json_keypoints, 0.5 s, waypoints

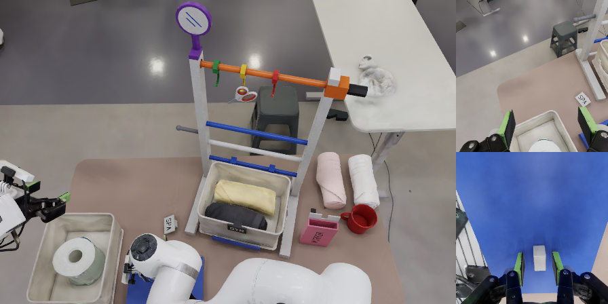R 277 183 56, 0 -3 -100, 100 1 0, 42. L 405 422 453, 73 -27 -62, -37 -93 -3, 83. Camera 3 -10 1233, 55 0 -84, -1 -100 0
{"right": {"points": [276.9, 186.1, 175.7, 246.1, 182.6, 55.7, 307.6, 183.5, 55.7]}, "left": {"points": [317.2, 454.6, 528.0, 386.4, 374.0, 451.9, 424.1, 470.0, 454.6]}}

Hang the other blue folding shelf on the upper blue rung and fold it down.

{"right": {"points": [276.9, 186.8, 168.5, 266.3, 183.7, 48.5, 288.2, 184.0, 48.6]}, "left": {"points": [317.2, 454.5, 527.8, 386.3, 374.0, 451.7, 424.1, 469.7, 454.4]}}
